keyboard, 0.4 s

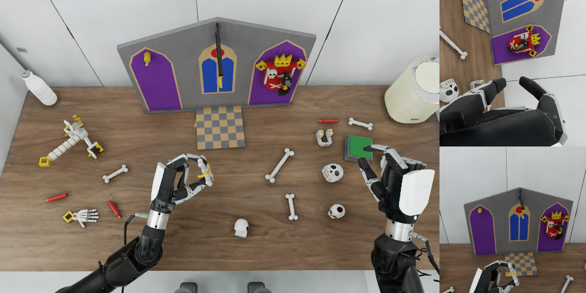R 318 600 249, -41 37 83, 10 -89 45, 18, tips -8 136 177, -5 175 171, -12 129 110, -34 125 105, -51 127 109. L -36 672 238, 98 -16 11, -19 -57 80, 26, tips 53 132 170, 48 180 163, 41 131 105, 62 128 97, 78 128 96. Camera 849, 0 91 41, 100 0 0

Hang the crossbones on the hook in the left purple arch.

R> z7 L> a1 w4 i9 q2 j12 x26
